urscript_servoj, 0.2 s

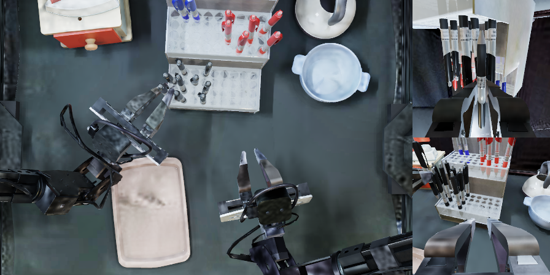R joints 30 20 16 -63 91 132, -15 -82 154, 91 20 -36, 21 -98 -1, 15. L joints -15 15 48 111 77 -155, 96 67 151, 77 -64 -3, 64 77 0, 5. Camera 1 1 852, 2 -1 -100, 1 -100 1
servoj([0.5274, 0.3462, 0.2868, -1.0940, 1.5899, 2.2974]) # right
rq_move(193) # right
servoj([-0.2562, 0.2652, 0.8317, 1.9328, 1.3425, -2.7034]) # left
rq_move(235) # left

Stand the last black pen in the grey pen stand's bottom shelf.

rq_move(195) # right
servoj([-0.2747, 0.3046, 0.7534, 1.8526, 1.3571, -2.6643]) # left
rq_move(255) # left
